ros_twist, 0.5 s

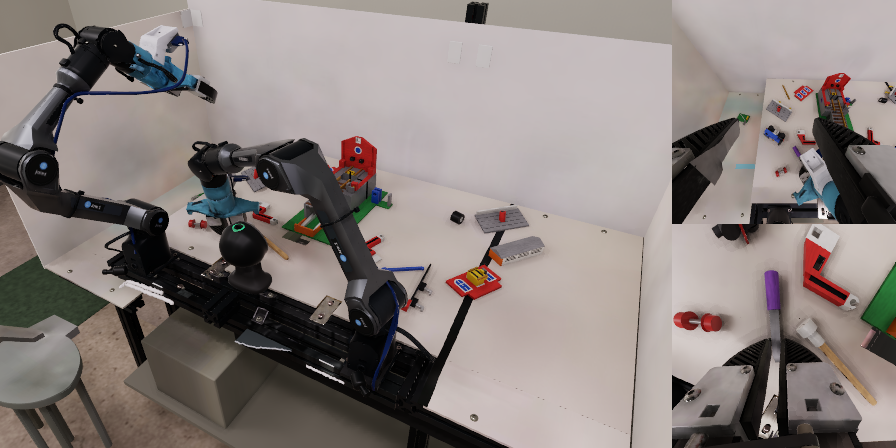R 153 179 162, 28 15 -95, 50 -86 1, 12. L 210 288 472, 79 -1 -61, 1 -100 3, 94. Camera -543 -509 840, 71 40 -57, 49 -87 0

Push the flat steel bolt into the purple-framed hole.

right_twist: {linear: {x: 0.080, y: -0.036, z: 0.082}, angular: {x: 0.00, y: -0.11, z: 0.15}}
right_gripper: {position: 0.000}
left_twist: {linear: {x: 0.000, y: 0.000, z: 0.000}, angular: {x: 0.00, y: 0.00, z: 0.00}}
left_gripper: {position: 0.094}
